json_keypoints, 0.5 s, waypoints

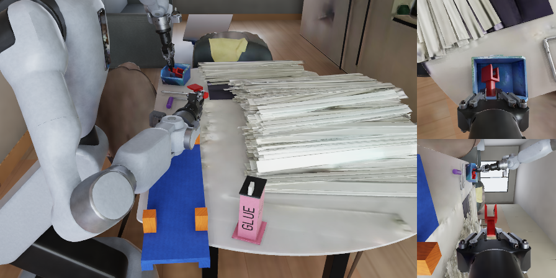R 364 191 151, 32 95 2, 0 -2 100, 20. L 252 764 53, 17 -5 -98, -28 -96 0, 22. Camera 300 -928 604, 7 87 -48, 100 -7 1
{"right": {"points": [324.7, 77.5, 149.2, 363.6, 191.4, 131.4, 363.4, 190.7, 171.3]}, "left": {"points": [231.1, 770.0, 171.1, 246.0, 743.7, 53.1, 257.7, 784.4, 53.1]}}

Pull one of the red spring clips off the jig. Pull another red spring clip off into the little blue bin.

{"right": {"points": [326.0, 81.7, 147.0, 364.5, 195.4, 135.6, 364.5, 195.1, 161.2]}, "left": {"points": [231.2, 769.9, 171.1, 248.6, 752.1, 53.0, 255.5, 776.0, 53.1]}}
